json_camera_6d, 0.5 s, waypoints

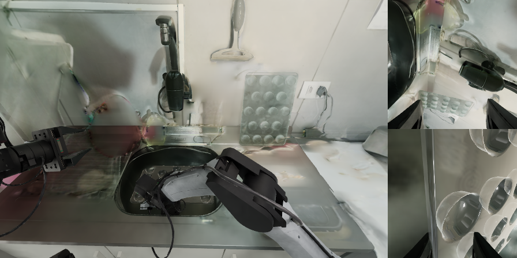R -78 288 653, 7 40 92, -4 -92 40, 35. L -316 34 454, 35 -21 91, -20 -97 -15, 55. Camera 693, 1 -80 -60
{"right": {"position": [-0.078, 0.288, 0.653], "rotation": [-0.997, 0.066, 0.050, -0.041, -0.916, 0.399], "gripper": 0.035}, "left": {"position": [-0.316, 0.034, 0.454], "rotation": [-0.915, 0.128, 0.382, -0.197, -0.969, -0.148], "gripper": 0.055}}

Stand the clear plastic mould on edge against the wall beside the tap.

{"right": {"position": [-0.089, 0.245, 0.641], "rotation": [-1.000, -0.011, 0.021, 0.016, -0.962, 0.273], "gripper": 0.000}, "left": {"position": [-0.316, 0.034, 0.454], "rotation": [-0.916, 0.129, 0.381, -0.197, -0.969, -0.146], "gripper": 0.056}}
